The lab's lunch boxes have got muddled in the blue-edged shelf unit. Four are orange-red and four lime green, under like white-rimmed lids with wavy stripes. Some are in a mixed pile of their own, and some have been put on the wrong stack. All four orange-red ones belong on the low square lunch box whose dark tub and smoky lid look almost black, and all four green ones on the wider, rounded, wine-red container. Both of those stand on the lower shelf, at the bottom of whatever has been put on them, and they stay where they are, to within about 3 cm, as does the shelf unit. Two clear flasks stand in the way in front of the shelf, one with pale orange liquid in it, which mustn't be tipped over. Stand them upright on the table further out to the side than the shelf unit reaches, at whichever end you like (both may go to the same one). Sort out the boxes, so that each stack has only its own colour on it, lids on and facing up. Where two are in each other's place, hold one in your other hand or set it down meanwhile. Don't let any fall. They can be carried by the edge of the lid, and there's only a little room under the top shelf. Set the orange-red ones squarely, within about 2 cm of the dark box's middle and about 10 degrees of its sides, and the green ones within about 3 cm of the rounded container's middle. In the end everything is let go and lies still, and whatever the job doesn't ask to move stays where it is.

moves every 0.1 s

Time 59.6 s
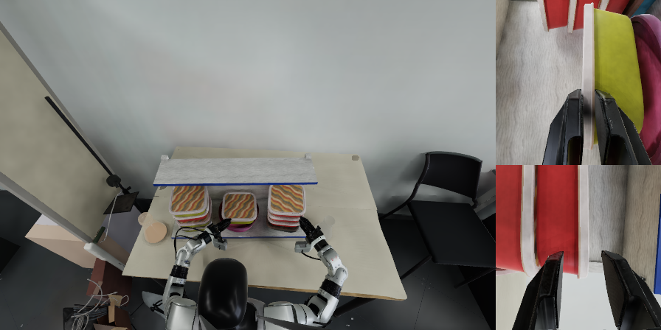C549 R548699355450498587494400495029e554713279 L477715362575509565495600492009e427723291

R506499490 L500503499499500499492
R506499491 L499501499
R506499492 L499501500500500500492
R506499492500501501500 L499501500
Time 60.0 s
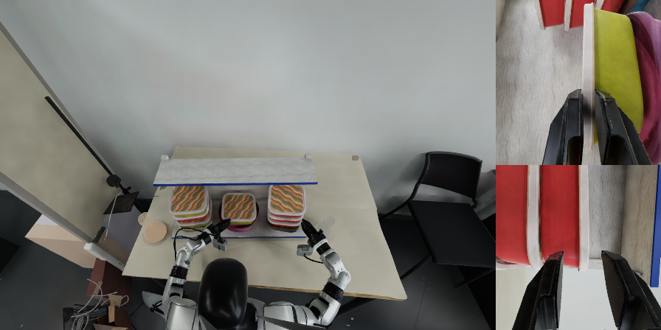C549 R549700352450498587494400494029e555713277 L477716362575510565494599491009e427723291

R506500492 L498501500500499500492
R505499492 L498502500
R504499495
R502498497
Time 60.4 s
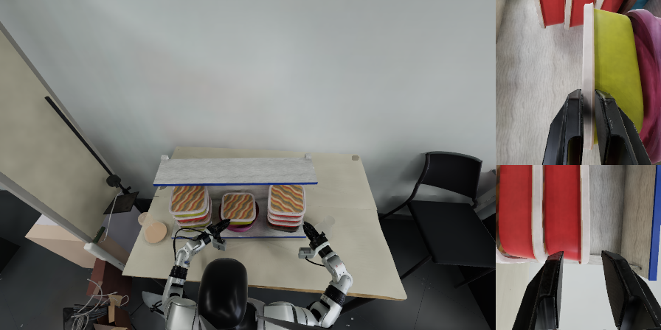C549 R550700350451498587495400495029e555713275 L476716362575509566494600492009e427723291

R501498499
R501498499
R501499499
R501499499
hold
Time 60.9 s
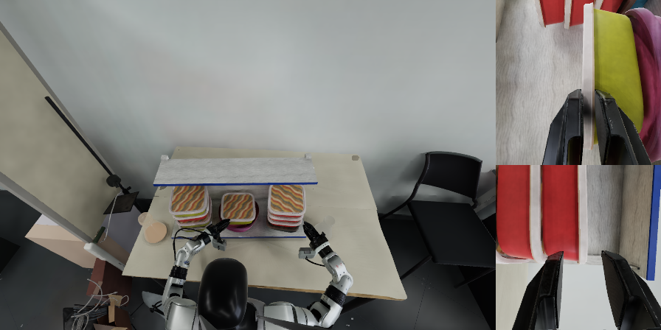C549 R550700349451497587495400494029e555712274 L476717362575509566495600492009e427723290

hold
L501501500499500500521
L501501500499500500521
L501499500500500500516
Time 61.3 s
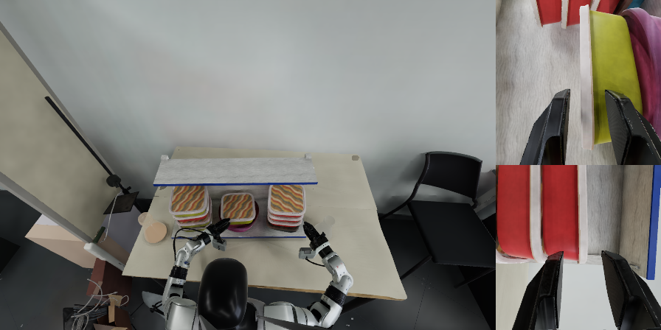C549 R551700349451497587495400494029e555712274 L476717362574511566494599491026e427723290

L501498500
hold
hold
hold
L489495490501500499500
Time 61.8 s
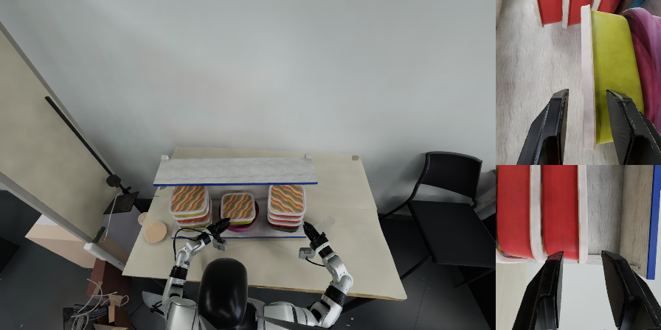C549 R551700349451497587495400494029e555712274 L476717362574511566494599491028e426723290

L478490481501500498500
L480488484502500497500
L477485489503497497500
L470486490502494498500
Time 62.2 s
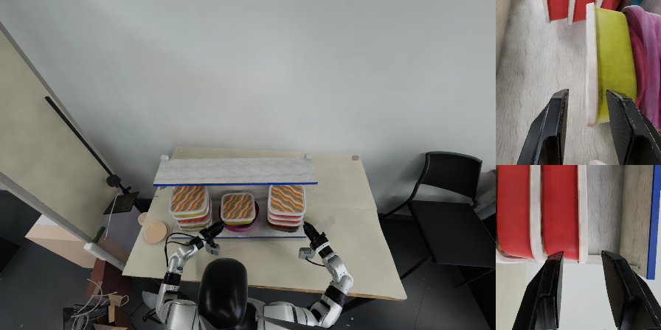C549 R551700349451497587495400494029e555712274 L468715356573509568496600492028e422723284

L461485488502492499500
L473487493502495499500
L472486496503494499500
L467486497503492499500
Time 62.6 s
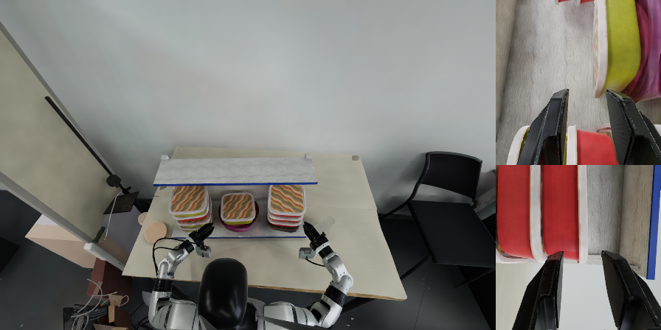C549 R551700349451497587495400494029e555712274 L458711354568508573496600493028e418721278

L458484495502489499500
L469485497503492498500
L468485497503492498500
L464486497502491499500
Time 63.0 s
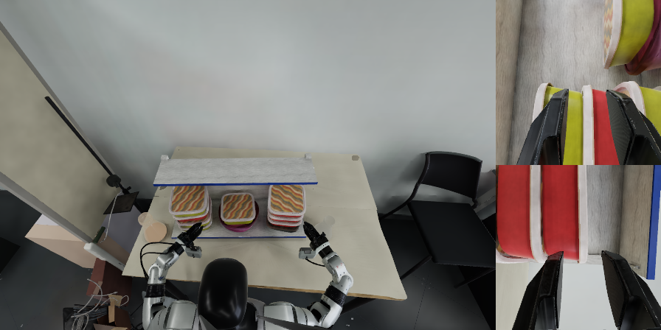C549 R551700349451497587495400494029e555712274 L447707353560505580498600495028e415719274

L456485497502489499500
L467487498501491499500
L466487498502491499500
L465487497502491499500
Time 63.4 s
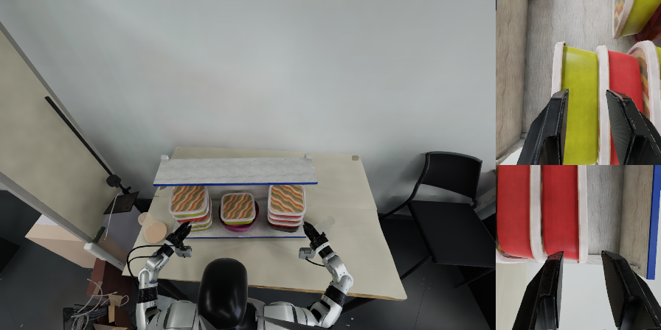C549 R551700349451497587495400494029e555712274 L437704352553503585499600497028e413717271

L462486496502491499500
L467487497501492499500
L477491498501494499500
L480493498501495499500
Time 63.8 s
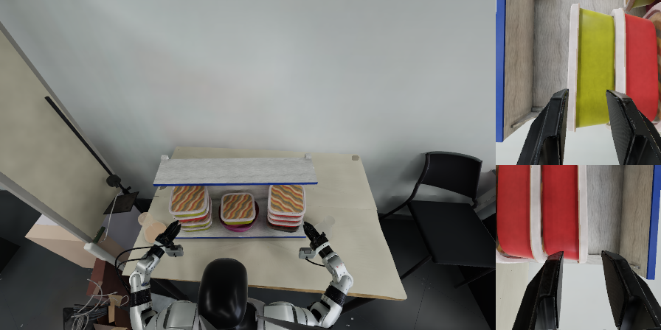C549 R551700349451497587495400494029e555712274 L427700351545501589500600498028e411715269

L482494498501496499500
L482495498500496499500
L484495499500496500500
L485495499500497500500
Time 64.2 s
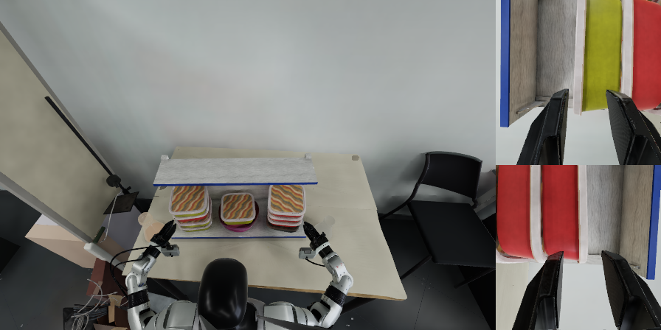C549 R551700349451497587495400494029e555712274 L423698351542501591501600499028e411714269

L486496499
L486496498500497500500
L487496498501497499500
L489496499
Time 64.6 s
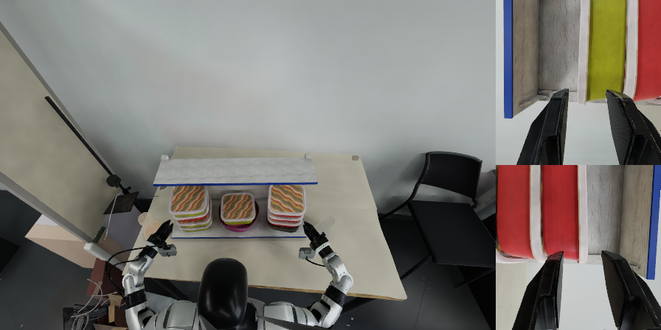C549 R551700349451497587495400494029e555712274 L420697351541500591501600499028e410713269

L492497499
L494497499
L495497499
L495498499
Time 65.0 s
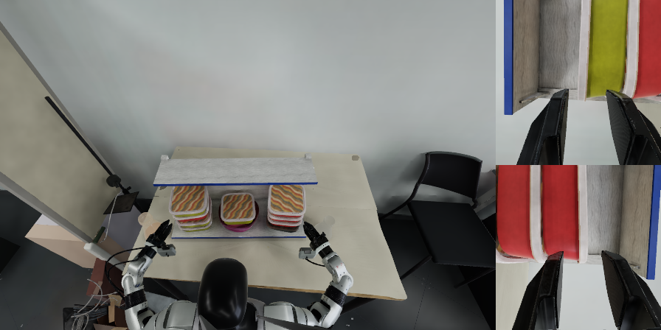C549 R551700349451497587495400494029e555712274 L419697351540500592501600500028e410713269

L495498500
L496498500
L498499500
hold
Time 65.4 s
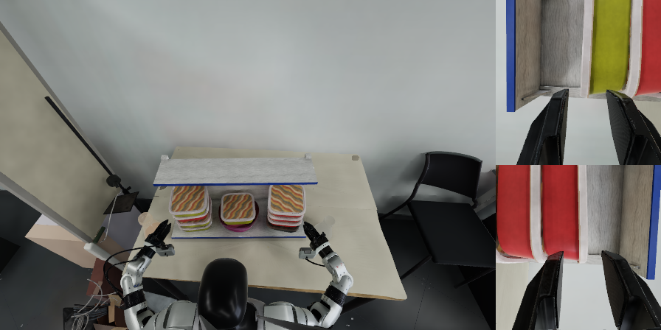C549 R551700349451497587495400494029e555712274 L418697351540500592501600500028e410713269

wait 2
L504502510499500501500
L508503520499499502500
L512504527498500503500
L512505526498500503500
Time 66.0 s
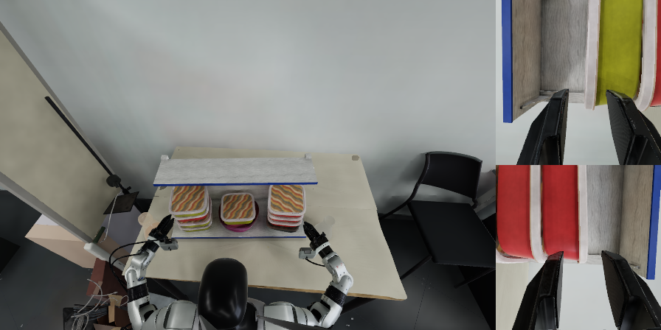C549 R551700349451497587495400494029e555712274 L421695357540499592500600501028e410713274

L508505517
L505505511499499501500
L504503508499500500500
L503501506500500500471
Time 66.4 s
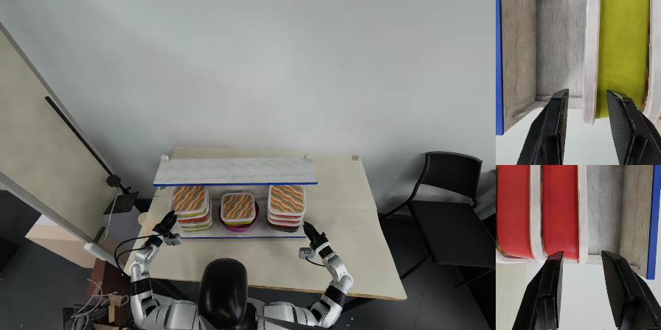C549 R551700349451497587495400494029e555712274 L422696361539500592500600500022e410713277

L502502503499500500471
L501502502500500501484
L502501501500500501492
L502501501500500501492
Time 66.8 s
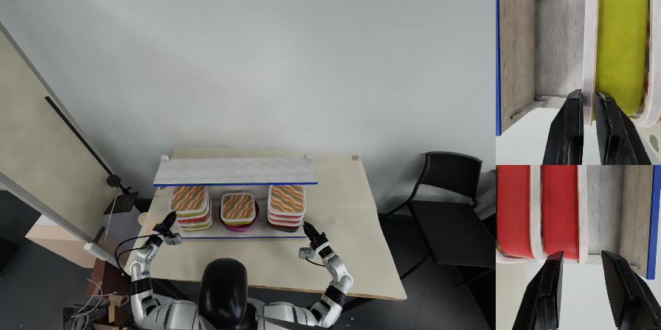C549 R551700349451497587495400494029e555712274 L422696361539500592500600500009e410713278

L502501501500500501492
L502493501
L502486500
L501479498
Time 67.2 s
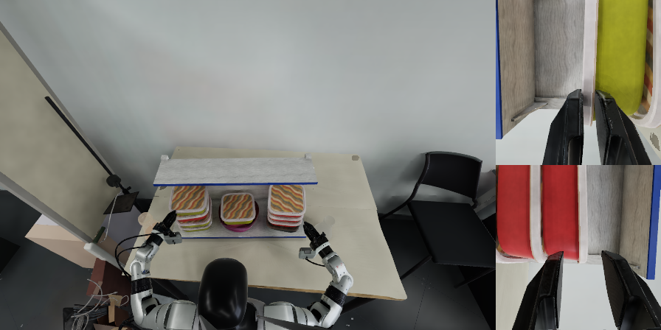C549 R551700349451497587495400494029e555712274 L423695362539503592499600498009e410712278

L499475496
L498478496
L499484498503501499492
L500491499
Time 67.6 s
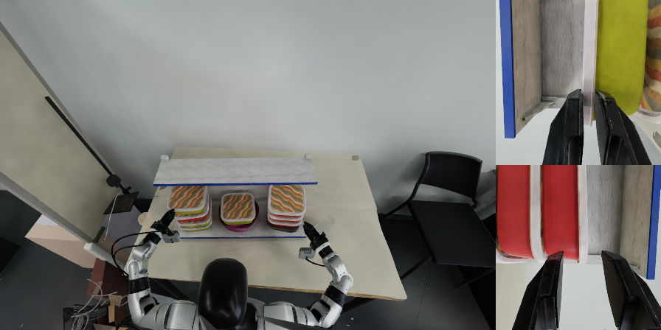C549 R551700349451497587495400494029e555712274 L422691361539503592498600497009e409710278

L500492499
L500493499
L500493499
L499494499
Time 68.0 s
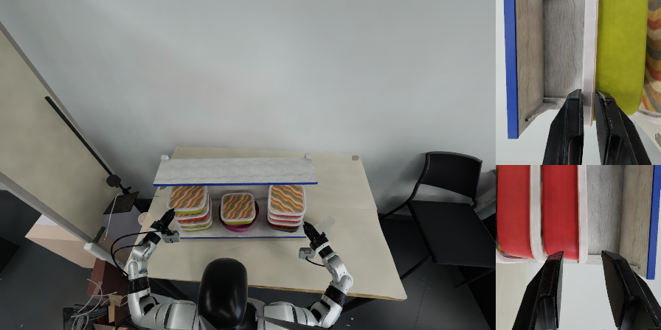C549 R551700349451497587495400494029e555712274 L422690361540502592499600498009e409710278

L500495499
L500497500
hold
hold
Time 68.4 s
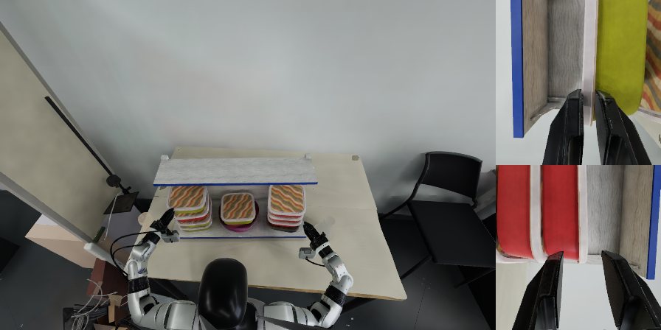C549 R551700349451497587495400494029e555712274 L422689361540501592499600499009e409710279

hold
hold
L515503502
L529505503498501501492
L531506503498502502492
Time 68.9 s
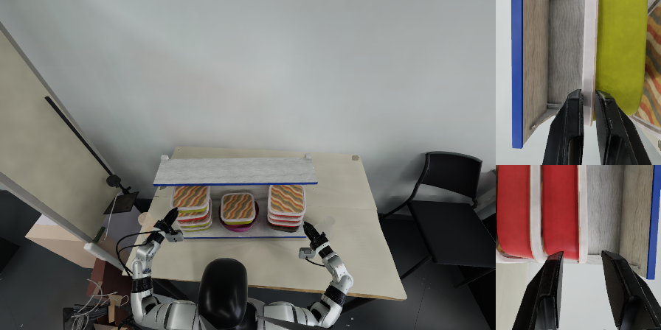C549 R551700349451497587495400494029e555712274 L426689361540500592500600500009e410712279

L534505503498502503492
L536505504499502502492
L544504504499502501492
L530504502
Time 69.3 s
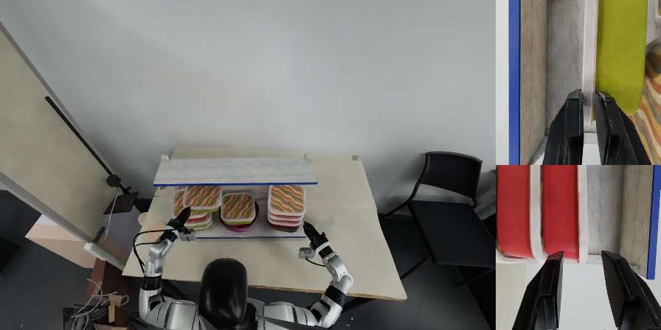C549 R551700349451497587495400494029e555712274 L440689362543501590500600499009e413715282

L530504502499501502492
L534503503499502502492
L543502503500503502492
L530503501
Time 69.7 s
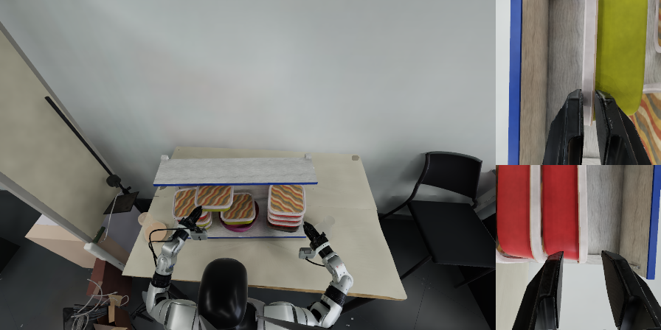C549 R551700349451497587495400494029e555712274 L450689363545501589500600499009e416717286

L530503501500501502492
L534500502500502501492
L544498502501503501492
L530500501
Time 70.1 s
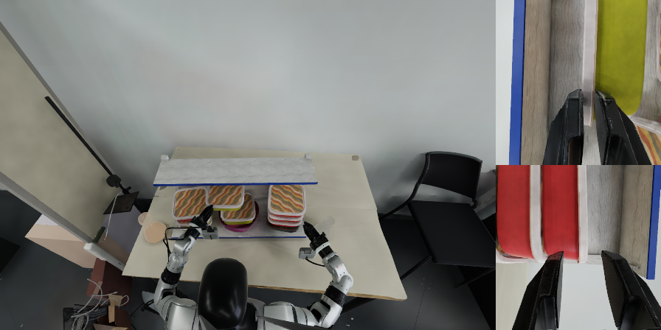C549 R551700349451497587495400494029e555712274 L462688363548501588500600500009e421719291

L529511500498502502492
L530518501496502502492
L536519501496503502492
L525514500497501502492
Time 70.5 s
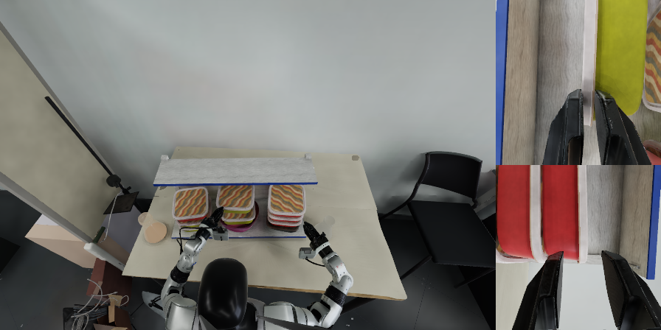C549 R551700349451497587495400494029e555712274 L471692364550504586499600496009e426721294

L513518500497500502492
L506519500
L506520499498501502492
L506515499
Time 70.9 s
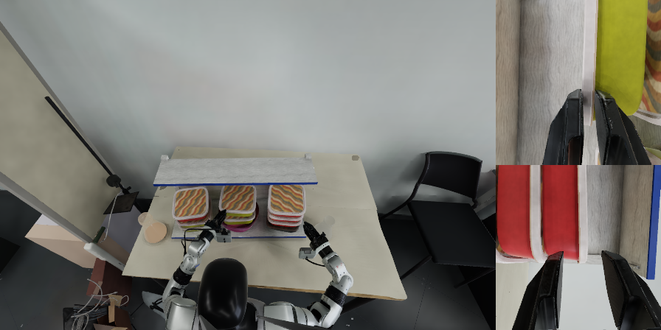C549 R551700349451497587495400494029e555712274 L473700364550509586498600491009e427723292

L506512498499501501492
L505510499
L503508499
L500506500500500501492
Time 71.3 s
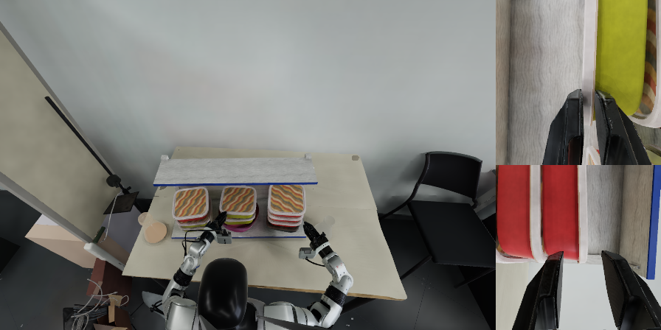C549 R551700349451497587495400494029e555712274 L473703364550510586498599490009e427723291

L499506500
L498505500499499500492
L499502500
L501501499
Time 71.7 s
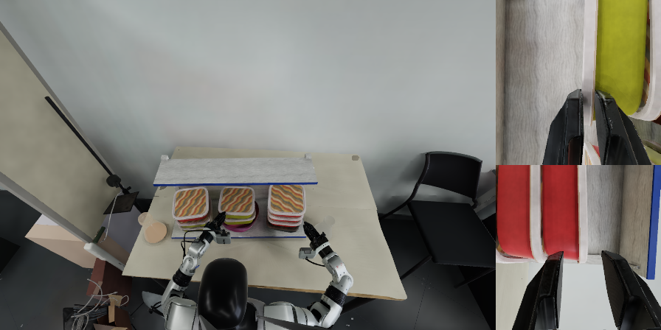C549 R551700349451497587495400494029e555712274 L472704364549511587498599489009e427724290

L503501499
L503501499
L503501498
L504501498
L503501498
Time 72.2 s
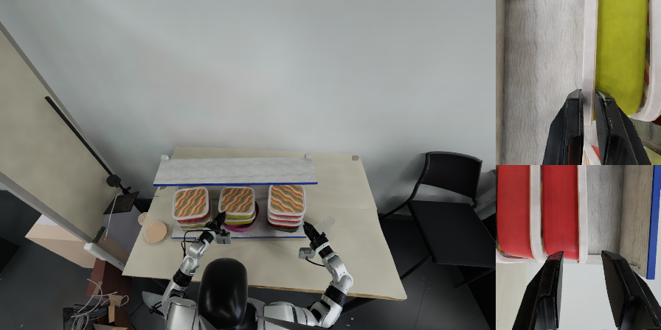C549 R551700349451497587495400494029e555712274 L472704364549511587498599489009e427724290

L503501499
L502501499
L502501499
hold
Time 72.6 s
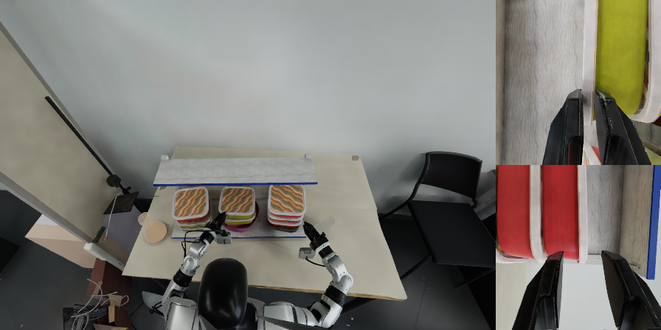C549 R551700349451497587495400494029e555712274 L472704364549511587498599489009e427724290

hold
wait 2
R487496502497497500500 L500500500500500500521
R474492503495494501500 L500500500500500500521
R461487504494491502500 L500500500500500500516
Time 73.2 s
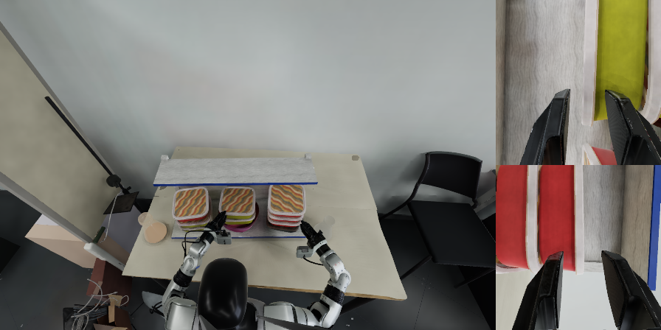C549 R548699350449500586495400497029e555712274 L473704364549511587498599489026e427724290

R458487503494491502500
R458487503495492502500
R458488503495492502500
R457490504495492502500
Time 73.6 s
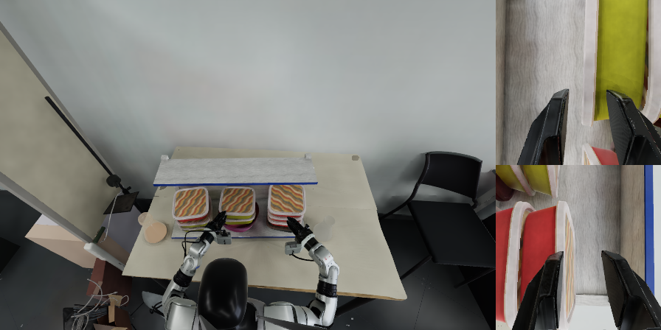C549 R532694352440505580496400503029e555712277 L473704364549511587498599489028e427724289

R458492503495492502500
R458495503496493501500 L495498492
R458498504496494501500 L490495483501500499500
R458499504497495500500 L487491478
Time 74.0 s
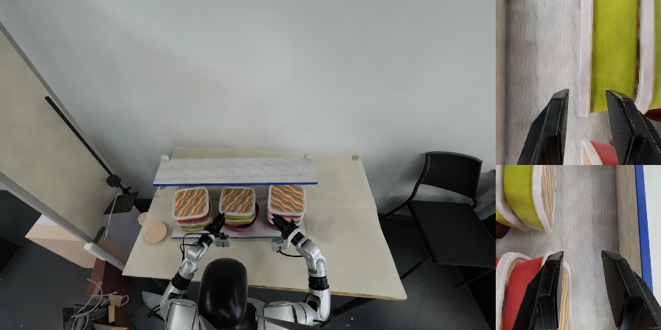C549 R519691353434506575498400506029e554712282 L471705362549511587497599489028e426724287

R459502505497496499500 L478490479502499498500
R459503504498496499500 L470493480502497499500
R459504504499496499500 L464494482503496499500
R459505504500497499500 L462494486503494499500
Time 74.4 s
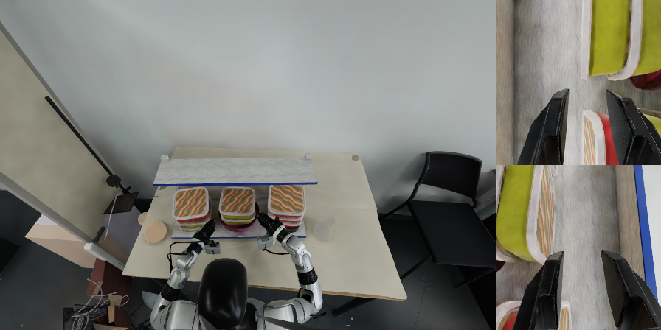C549 R505690354429507570498400508029e550714288 L462704355546510588498599490028e420723277

R459506504500497499500 L459496491503493499500
R458506503501497499500 L457497494502493500500
R458508503502498499500 L456497494502493500500
R458510503503499499500 L455498494502492499500
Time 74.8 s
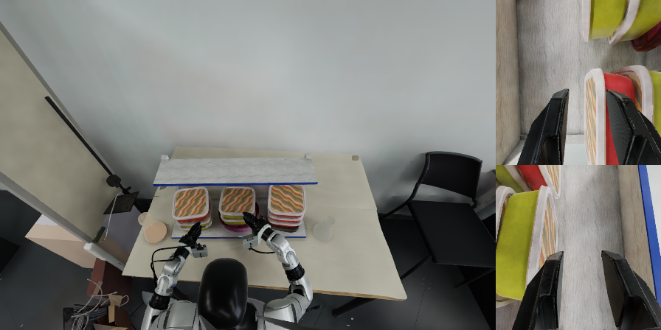C549 R491692355426507567498400508029e543716293 L448704352538509592498600492028e416720268

R458511504503499499500 L455498494503492499500
R459511503504499499500 L455498494503492499500
R459513503504499499500 L454497493502492500500
R459512502505499499500 L454498493502492499500
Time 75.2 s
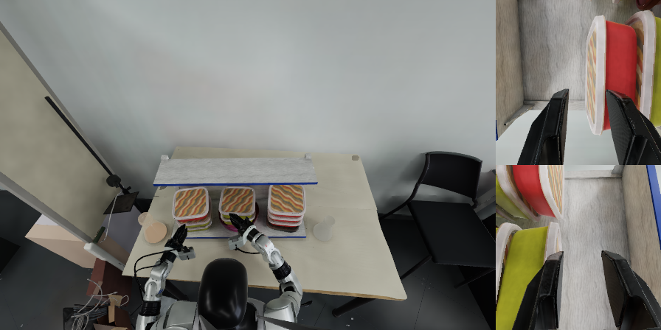C549 R475697356425505566498400505029e534720297 L431704349528506596499600494028e415717261

R458513501506500499500 L453497493502492499500
R461513501506500499500 L456497493502492499500
R466511500506500499500 L462497493502493500500
R471508500505500499500 L468497494502494499500
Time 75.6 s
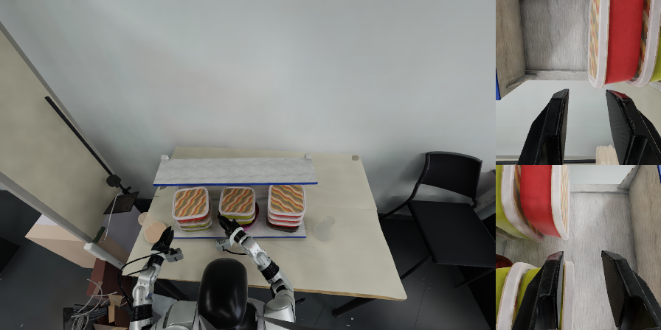C549 R465702357426503567498400502029e527721298 L419704348521504598499600496028e414715258

R481503499504500500500 L478497496501496499500
R486504500503500500500 L482498497501497499500
R487504500 L483499498
R487505500 L483500498501497500500
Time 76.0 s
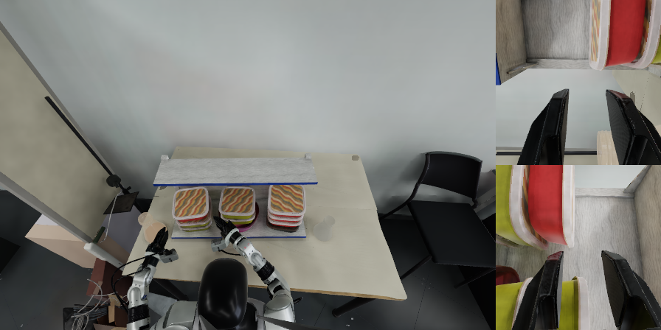C549 R460706358426502567498400501029e524722298 L413704347518503598499600497028e413714258

R488504500 L484499497
R489502500502500500500 L486499497
R488501499 L486500497
R489500499 L486499498501498500500
